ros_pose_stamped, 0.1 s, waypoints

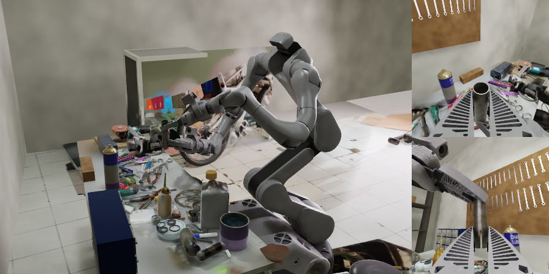R 602 1 200, 76 53 37, 57 -82 0, 29. L 610 11 281, 67 -59 -46, -65 -76 2, 32. Camera 1030 1679 855, -33 -88 -34, -94 35 0
right_pose: {position: {x: 0.6015, y: 0.0010, z: 0.2002}, orientation: {x: -0.535, y: -0.165, z: -0.791, w: 0.247}}
right_gripper: {position: 0.0289}
left_pose: {position: {x: 0.6097, y: 0.0109, z: 0.2807}, orientation: {x: 0.801, y: -0.293, z: 0.487, w: 0.188}}
left_gripper: {position: 0.0320}

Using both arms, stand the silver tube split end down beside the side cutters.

right_pose: {position: {x: 0.5996, y: 0.0018, z: 0.2021}, orientation: {x: -0.537, y: -0.165, z: -0.789, w: 0.247}}
right_gripper: {position: 0.0547}
left_pose: {position: {x: 0.6090, y: 0.0091, z: 0.2806}, orientation: {x: 0.801, y: -0.295, z: 0.486, w: 0.190}}
left_gripper: {position: 0.0250}
